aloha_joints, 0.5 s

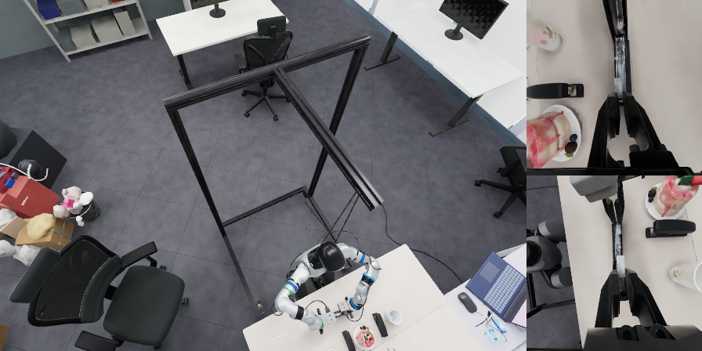R joints -102 -87 92 -22 64 36 45, 254 -119 138, 10 51 -86, 98 -19 0, 9. L joints -73 51 -75 -11 -30 29 -35, 280 4 51, 11 -57 -81, -95 19 -26, 10. Camera 138 -433 1800, -44 23 -87, 47 88 0
[-1.281, 0.882, -1.309, -0.188, -0.528, 0.505, -0.619, 0.12, -1.779, -1.522, 1.613, -0.389, 1.121, 0.629, 0.790, 0.12]

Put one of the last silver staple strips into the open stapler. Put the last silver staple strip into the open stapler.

[-1.273, 0.888, -1.317, -0.207, -0.526, 0.519, -0.611, 0.00, -1.779, -1.522, 1.613, -0.389, 1.121, 0.629, 0.790, 0.00]
